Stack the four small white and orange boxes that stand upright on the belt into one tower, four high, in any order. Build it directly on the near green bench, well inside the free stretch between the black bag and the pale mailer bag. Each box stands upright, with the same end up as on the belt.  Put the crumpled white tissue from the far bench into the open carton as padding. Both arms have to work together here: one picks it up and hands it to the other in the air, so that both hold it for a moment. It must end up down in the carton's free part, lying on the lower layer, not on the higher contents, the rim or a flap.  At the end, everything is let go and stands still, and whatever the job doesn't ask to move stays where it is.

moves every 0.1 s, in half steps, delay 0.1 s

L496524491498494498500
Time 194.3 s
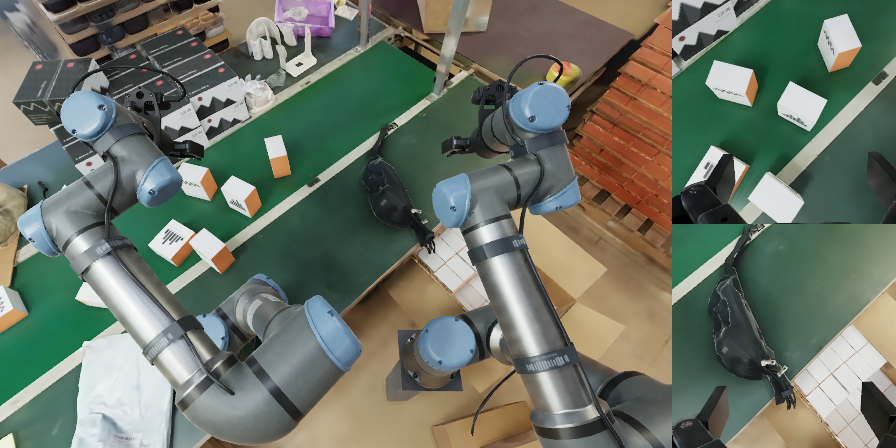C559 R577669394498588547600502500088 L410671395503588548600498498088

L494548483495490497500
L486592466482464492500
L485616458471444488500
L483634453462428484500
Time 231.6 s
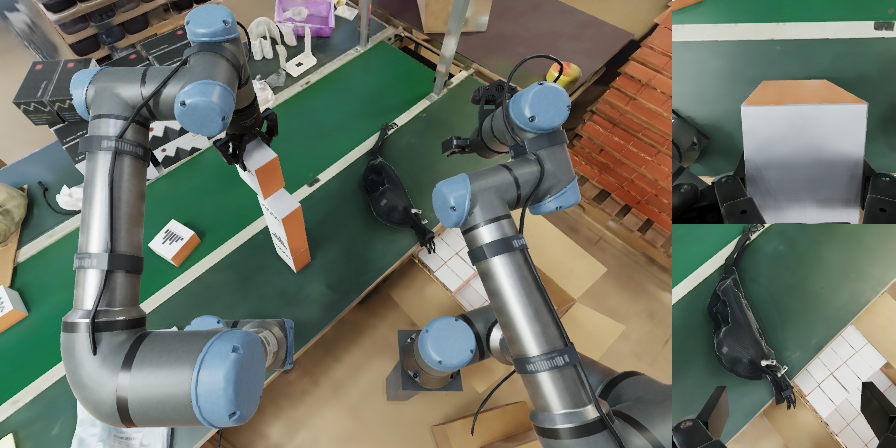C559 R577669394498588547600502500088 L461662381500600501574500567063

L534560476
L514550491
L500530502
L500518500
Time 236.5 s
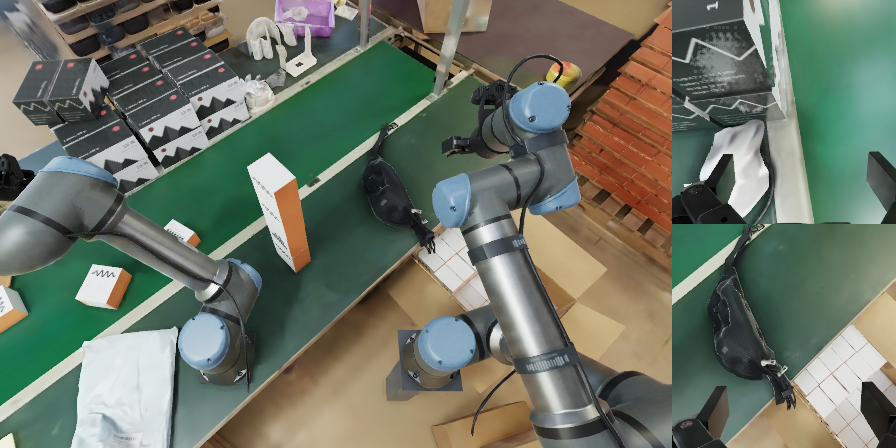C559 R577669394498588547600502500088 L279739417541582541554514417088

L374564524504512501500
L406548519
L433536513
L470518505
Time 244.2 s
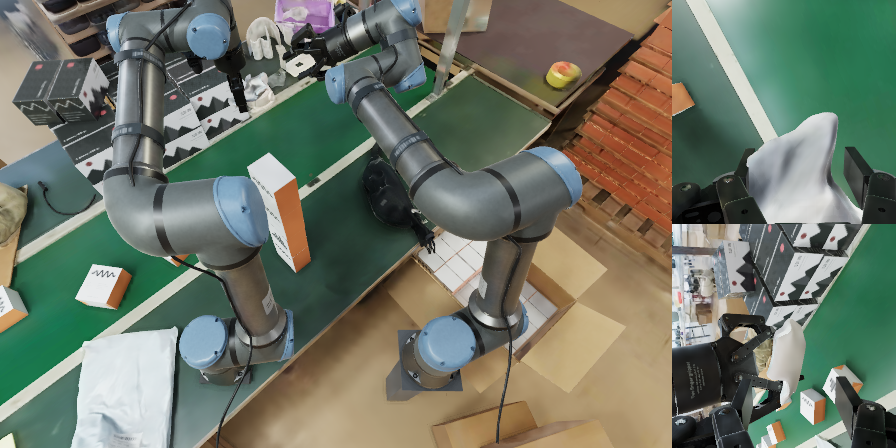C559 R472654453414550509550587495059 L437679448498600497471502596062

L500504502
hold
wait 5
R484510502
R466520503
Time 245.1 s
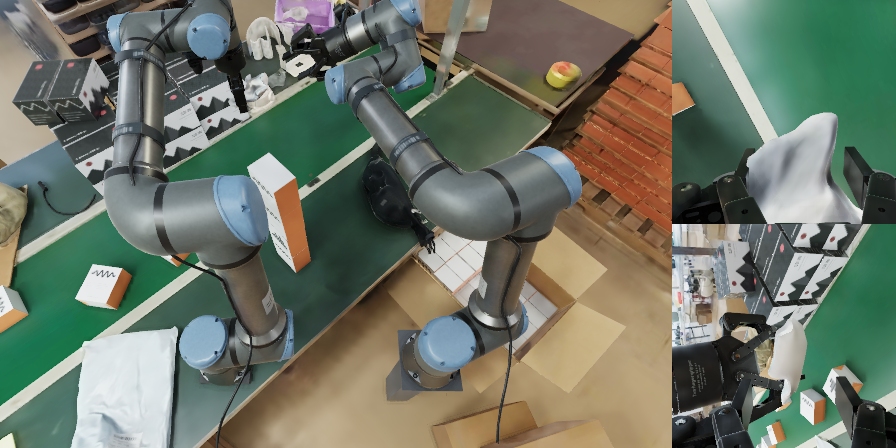C559 R471654453414550509550587495059 L437680448498600497471502596062

R435540504500500502500
R419550506
R419550506
R434540507
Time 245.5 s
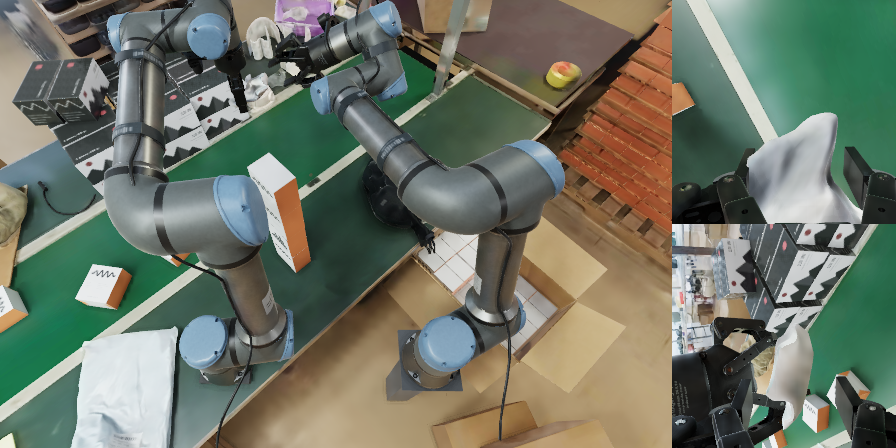C559 R458662454414549509549587495059 L437680448498600497471502596062

R452528505
R460524505
R478514503502500500460
R490506502502500500460
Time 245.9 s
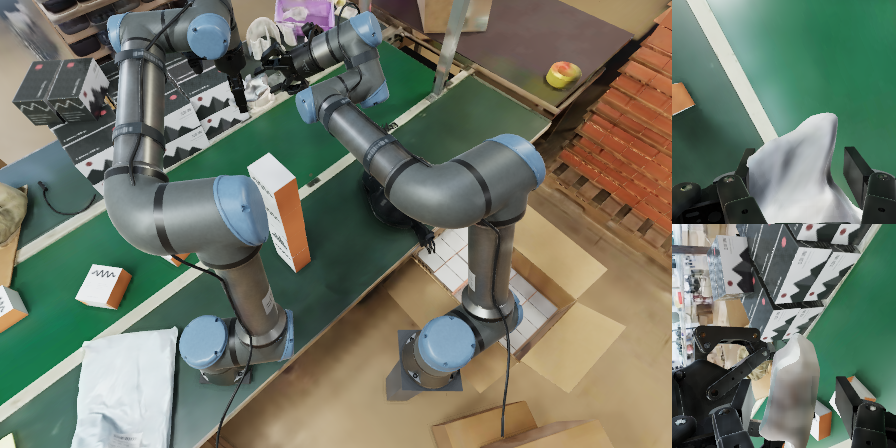C559 R450667455414549509549587495057 L437680448498600497471502596061

R500500500500500500460
R500498498500498500460
R500498498500498500469
R500498498500498500468
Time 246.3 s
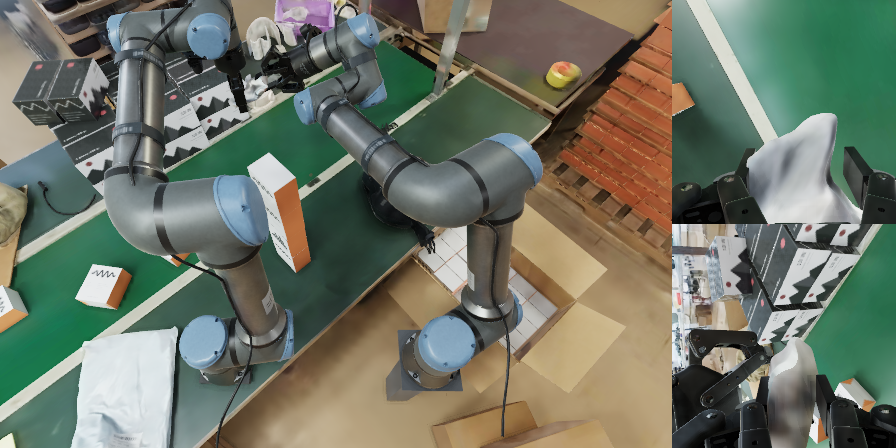C559 R451667455414550509550587495033 L437680448498600497471502596061

R499498496500500500468
R499498496
R499498496
R500498498
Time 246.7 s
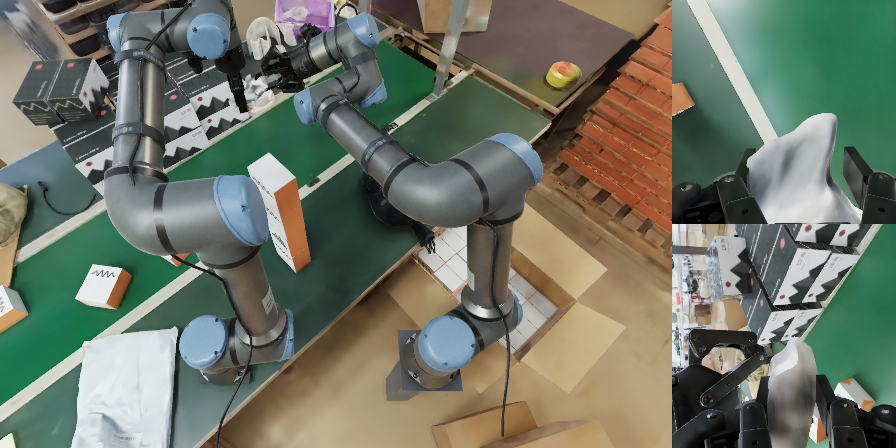C559 R451667455414550509550587495033 L437680448498600497471502596061

R499498496
R499498496
R499498496
R500496498
R500496498 L500500500500500500527
R499498496 L500500500500500500527
R497498497 L500500500500500500527
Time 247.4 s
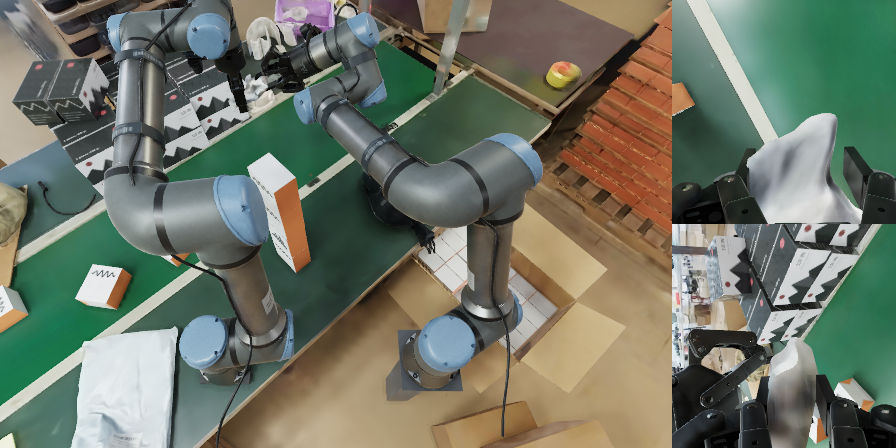C559 R451667455414550509550587495033 L437680448498600497471502596070

R500498498 L500500500500500500518
R520486498 L500500500500500500505
R540476495
R574456490 L493484497
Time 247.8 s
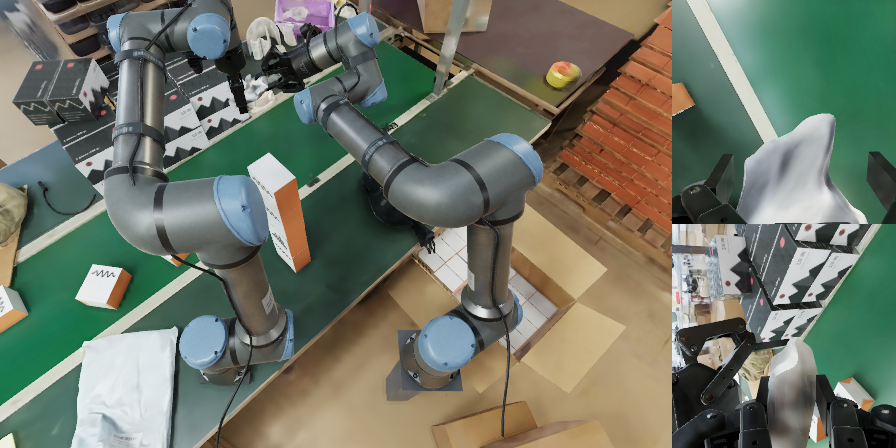C559 R453665455414550509550587495033 L437680448498600497471502596088

R591448486 L485470495
R621462473 L474450494
R636486459 L468442493
R647514445 L470444494
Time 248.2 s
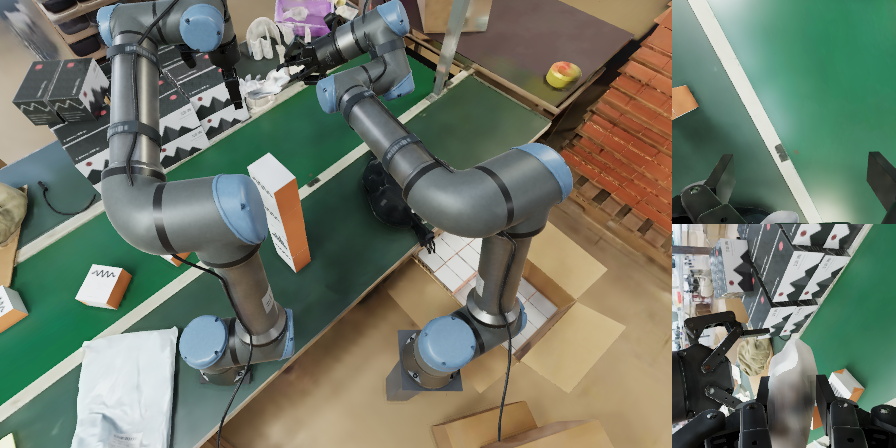C559 R473659451414550509550587495033 L433672447498600497471502596088

R644524439 L474456495
R641536436 L487478497
R641538436 L493490497
R639544436
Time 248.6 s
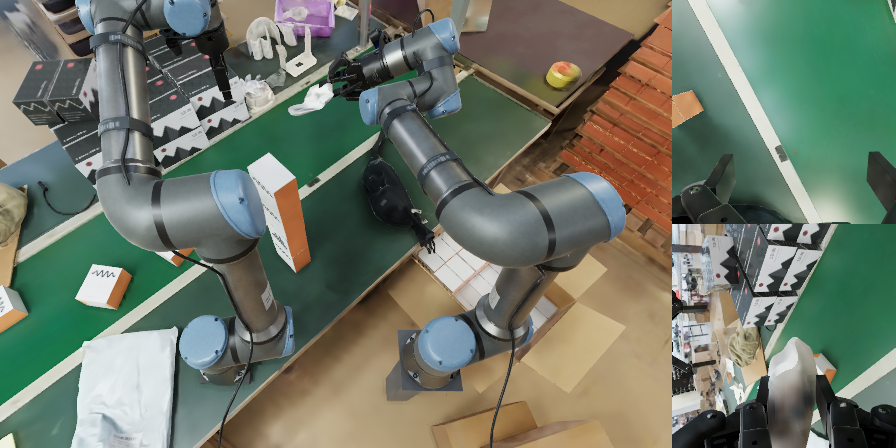C559 R499665440414550509550587495033 L430666447498600497471502596088

R639546434498504500490
R637550435498510498490
R635550433497516497490
R635554435497522495490
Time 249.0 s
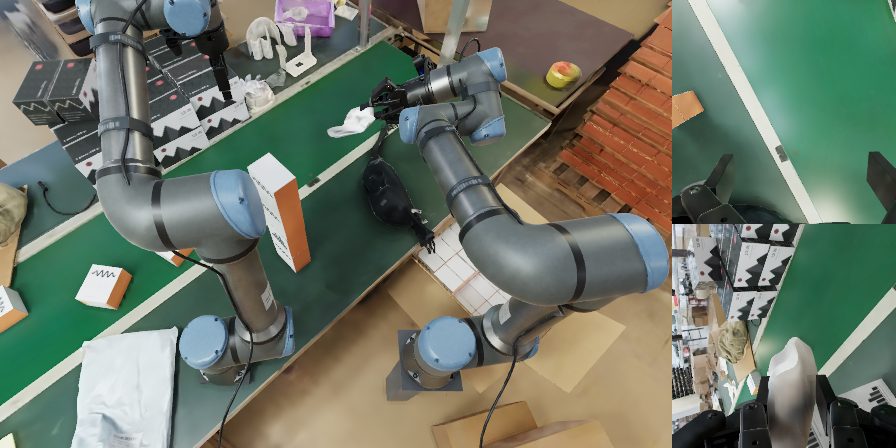C559 R525675428415551513550586492033 L430666447498600497471502596088

R635556435495528495490
R635558435495530495490
R633558434494530493490
R635558433494530493490
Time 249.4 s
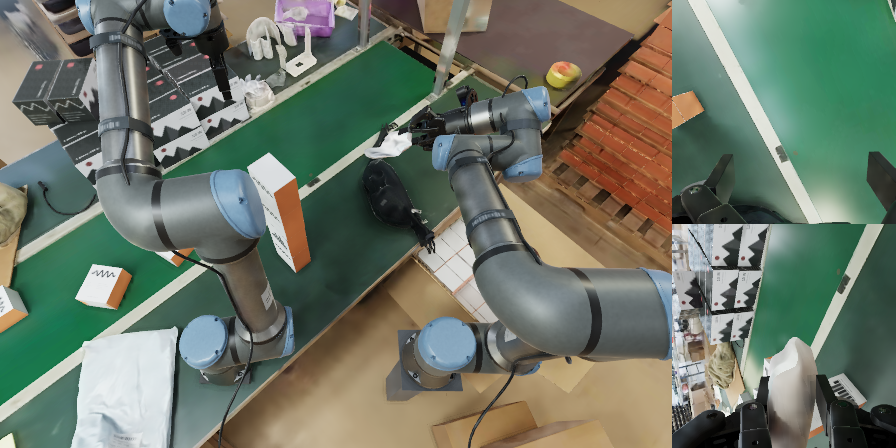C559 R549685416420555526551584480033 L430666447498600497471502596088

R633560434492532493490
R633562434494532493490
R631564434494530493490
R629566434494530493490
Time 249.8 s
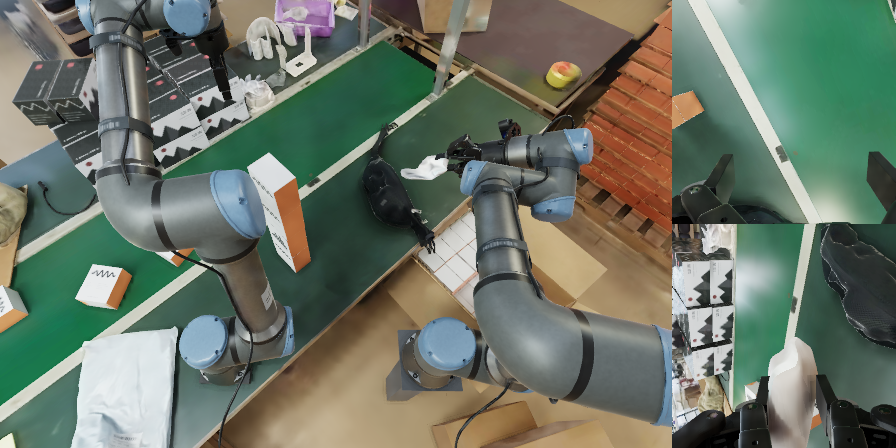C559 R574696404430559539549580466033 L430666446498600497471502596088

R629570434492530493490
R625576435492532493490
R625580437494532493490
R621586438494532493490
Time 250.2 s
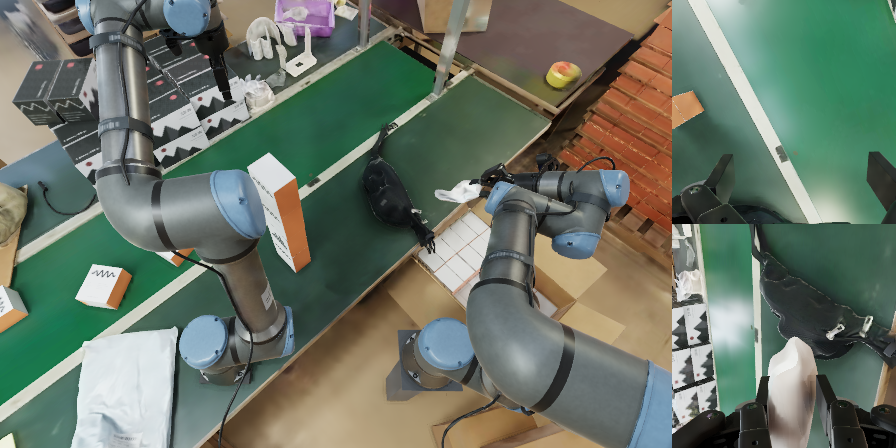C559 R597710393441564549544577453033 L430666446498600497471502596088

R620588441494530493490
R616596441492530493490
R613600444492530493490
R607608445492530493490
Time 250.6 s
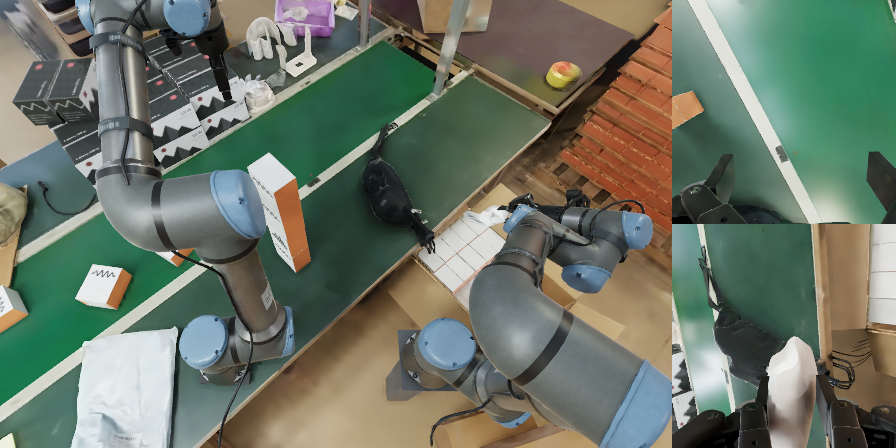C559 R619727382454569557537573442033 L430666446498600497471502596088

R603612446494530493490
R595620450494532493490
R592622451494532493490
R585630457492532493490
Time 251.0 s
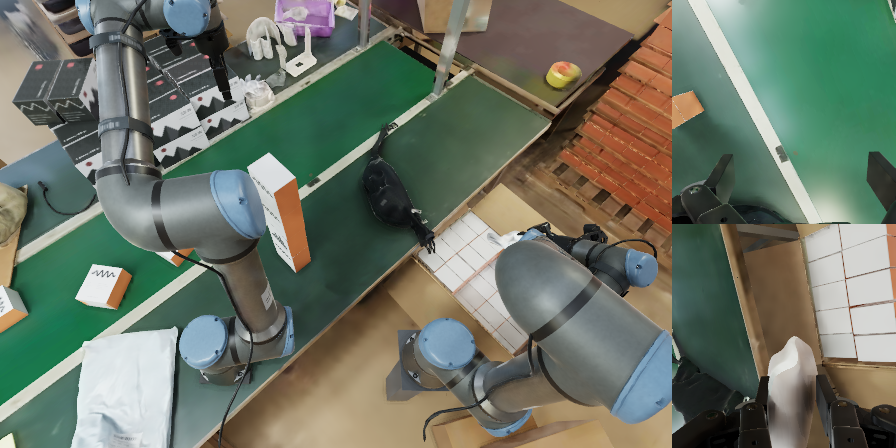C559 R637748373470572562528569433033 L430666446498600497471502596088

R581634457492530493490
R570640464493526495490
R562642466495522497490
R551648470498514498490
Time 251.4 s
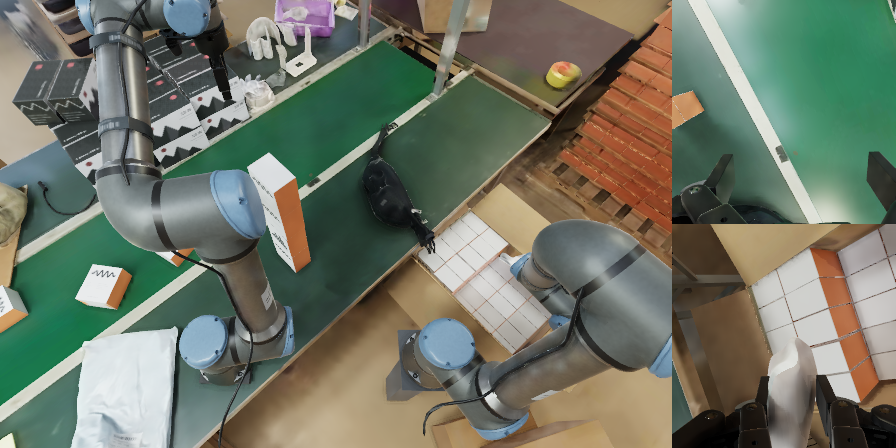C559 R651773367483576563519565426033 L430666446498600497471502596088

R547650473498510498490
R538654479
R531656483
R520658487
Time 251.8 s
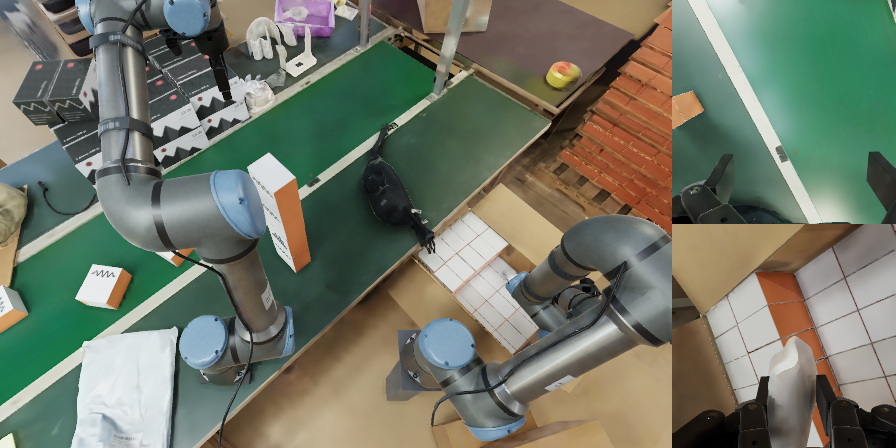C559 R659802363487577563516564425033 L430666446498600497471502596088

R514658491
R507654494
R503652497
R498622498
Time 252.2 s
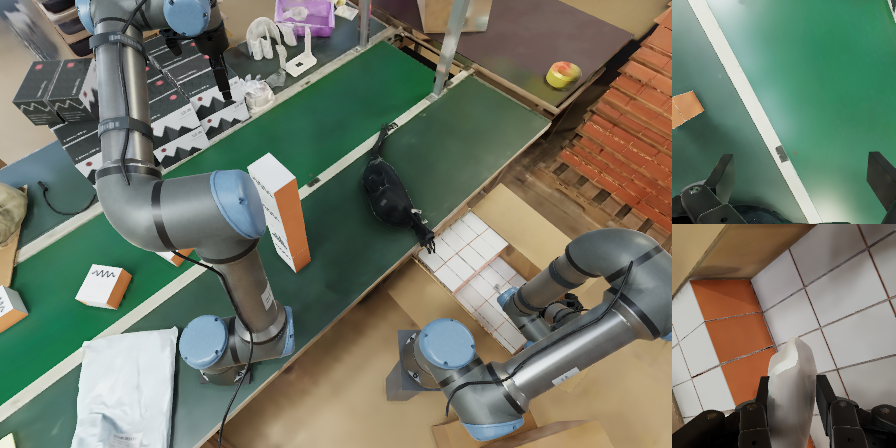C559 R661830361487577563516564425033 L430666446498600497471502596088

R498594498
R498554500
R498540500
R500516500
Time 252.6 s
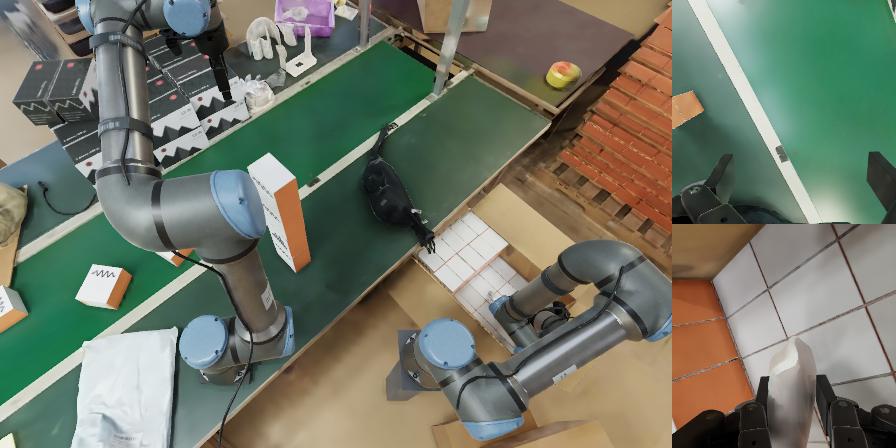C559 R661843361487577563516564425033 L430666446498600497471502596088

R498508498
hold
hold
R500500498500500500540
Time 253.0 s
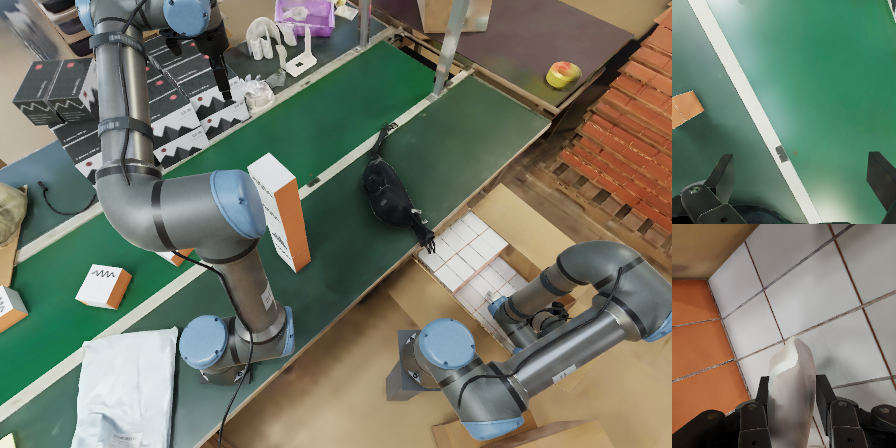C559 R661844362487577563516564425033 L430666446498600497471502596088

R500498498500500500540
R500498500500500500540
R498498500500500500538
R504484489500500500525
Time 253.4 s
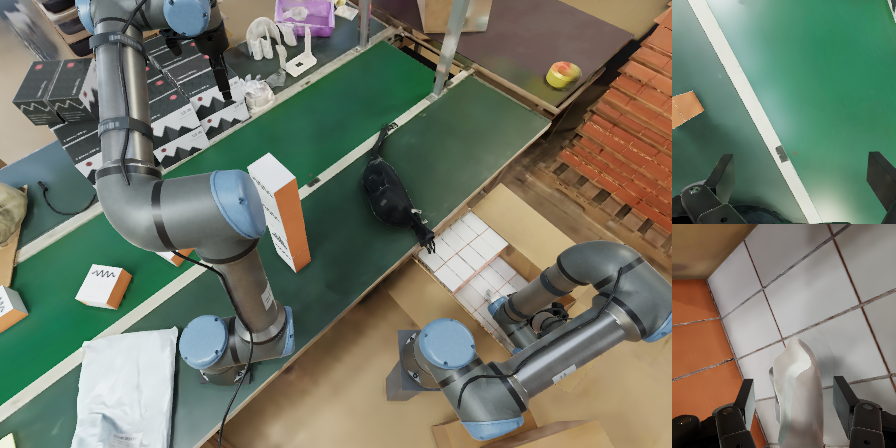C559 R661844361486577563516564425068 L430666446498600497471502596088

R507468476502500500512
R512444461
R512430452
R511396459
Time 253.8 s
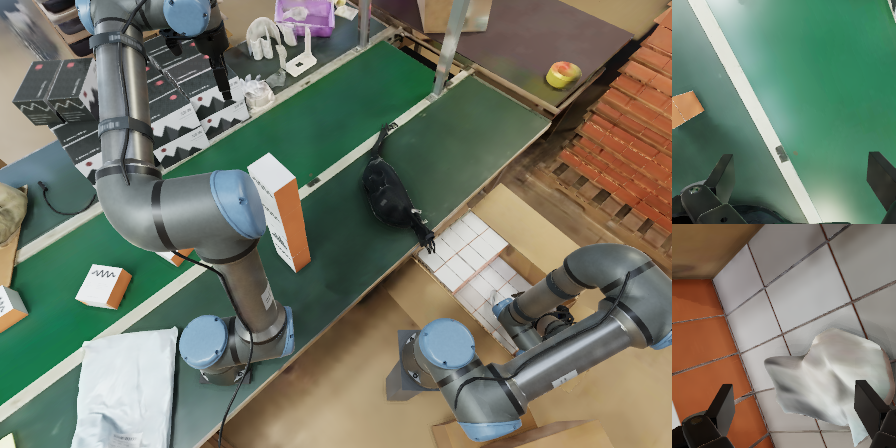C559 R662837355486576563516565425081 L430666446498600497471502596088

R508370470
R506354488
R503360495
R502392502
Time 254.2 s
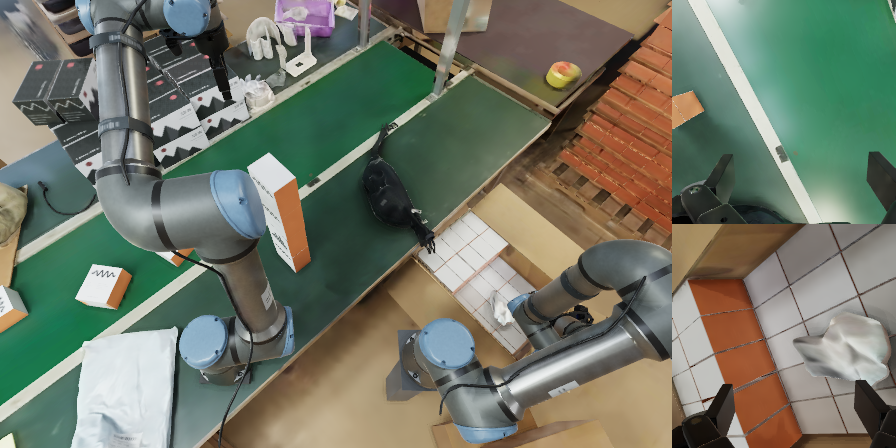C559 R663813351486576563516565425081 L430666446498600497471502596088

R500424502
R500466502
R500484500
hold
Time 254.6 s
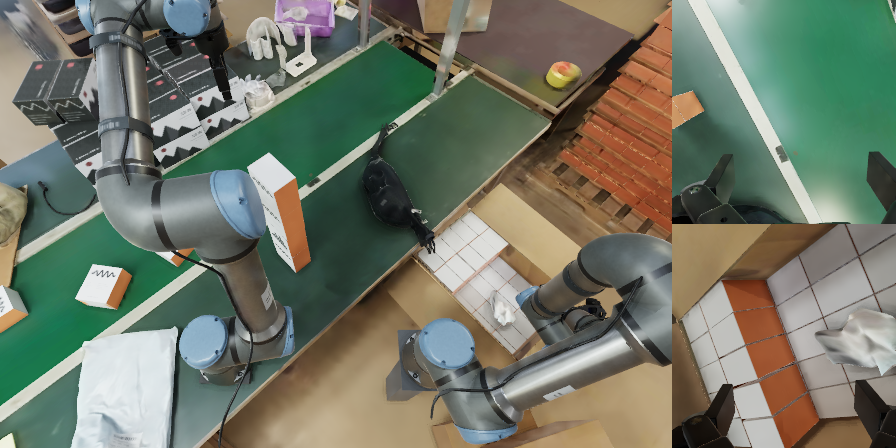C559 R663803351487576563516565425081 L430666446498600497471502596088

hold
hold
hold
hold
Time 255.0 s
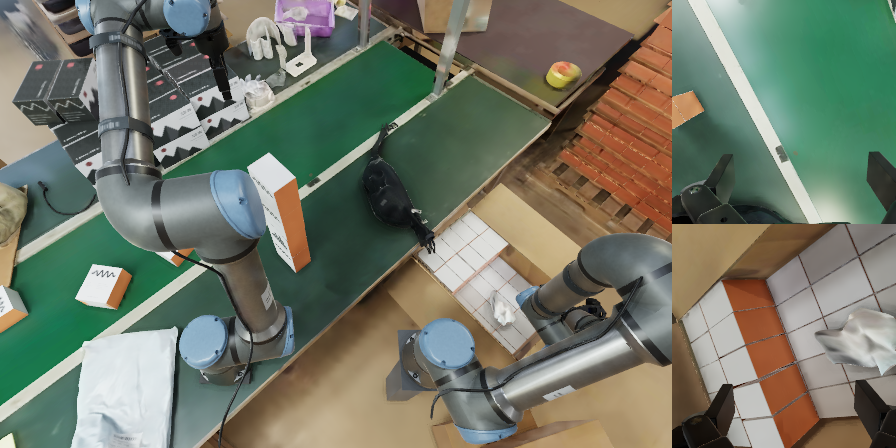C559 R663803351487576563516565425081 L430666446498600497471502596088

hold
hold
hold
hold
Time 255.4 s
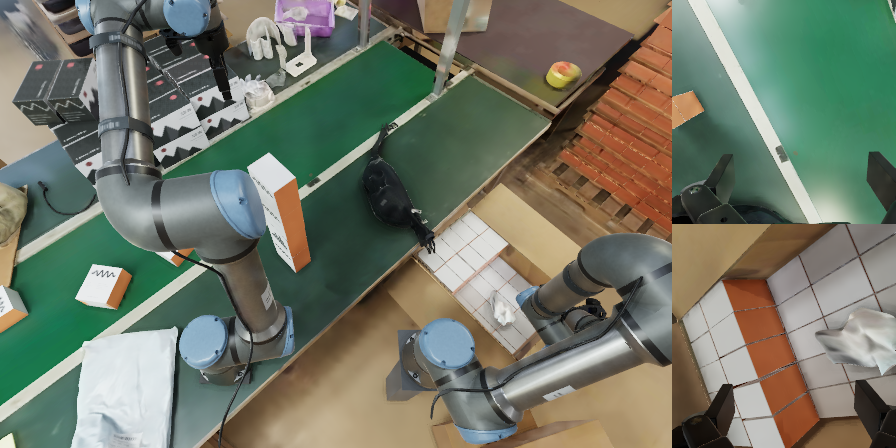C559 R663803351487576563516565426081 L430666446498600497471502596088

hold
hold
hold
hold
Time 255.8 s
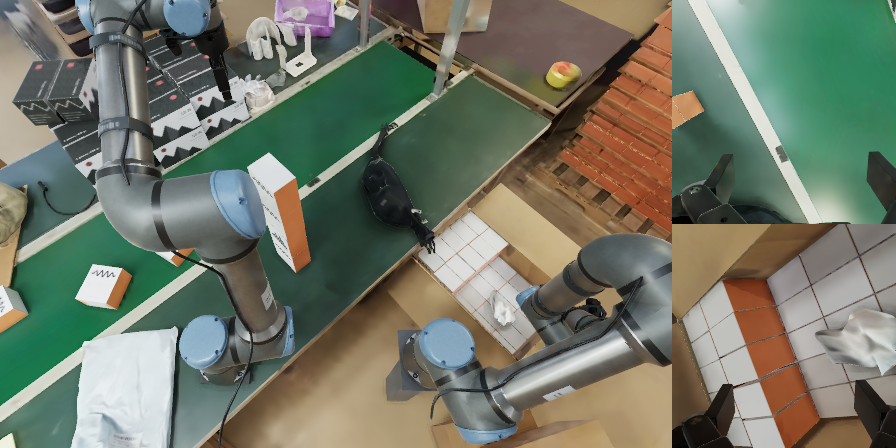C559 R663803351487576563516565426081 L430666446498600497471502596088

done
